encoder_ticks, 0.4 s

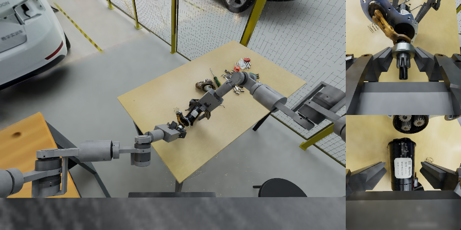R joints 150 -77 -130 -28 74 66 -132, 674 -134 56, 6 45 -89, 54 74 41, 72. L joints 56 97 -21 -66 8 50 -66, 562 -43 72, 54 -44 -72, -58 -82 7, 44. Torso joints 22. Base. Camera 108 -1 869, 57 0 -82, 0 -100 0
3753,1175,570,1725,2893,2802,541,72,2686,3153,1810,1295,2136,2615,1296,44,22,0,0,2048

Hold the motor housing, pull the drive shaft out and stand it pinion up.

3740,1192,619,1670,2848,2840,564,74,2669,3134,1829,1248,2114,2651,1286,0,22,0,0,2048
